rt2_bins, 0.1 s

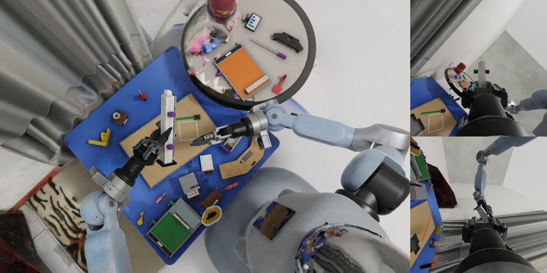R 382 -27 301, 45 86 24, -10 -23 97, 45. L 463 4 368, 7 -100 -1, -71 -6 70, 30. Camera 267 52 1304, 10 -11 -99, -73 -69 0

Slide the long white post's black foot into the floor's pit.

0 131 132 130 122 117 135 146 128 129 128 128 128 128 255
